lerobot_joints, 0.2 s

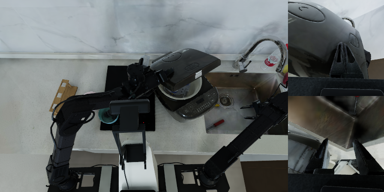R joints -59 142 -119 86 39 -4, 256 -587 275, 13 52 -84, -90 -30 -33, 49. L joints -59 118 -96 -25 4 -45, 378 -159 534, 55 -83 -14, -34 -37 86, 0. Camera 20 -43 1116, 39 0 -92, -3 -100 -1
{"right_j1.pos": -59.1, "right_j2.pos": 141.9, "right_j3.pos": -118.8, "right_j4.pos": 85.9, "right_j5.pos": 39.4, "right_j6.pos": -4.1, "right_grip.pos": 48, "left_j1.pos": -58.6, "left_j2.pos": 118.3, "left_j3.pos": -96.1, "left_j4.pos": -24.6, "left_j5.pos": 3.8, "left_j6.pos": -44.9, "left_grip.pos": 0}

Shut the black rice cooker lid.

{"right_j1.pos": -59.3, "right_j2.pos": 141.8, "right_j3.pos": -118.8, "right_j4.pos": 85.9, "right_j5.pos": 39.0, "right_j6.pos": -4.4, "right_grip.pos": 49, "left_j1.pos": -60.1, "left_j2.pos": 120.1, "left_j3.pos": -95.2, "left_j4.pos": -20.4, "left_j5.pos": 2.9, "left_j6.pos": -45.6, "left_grip.pos": 0}
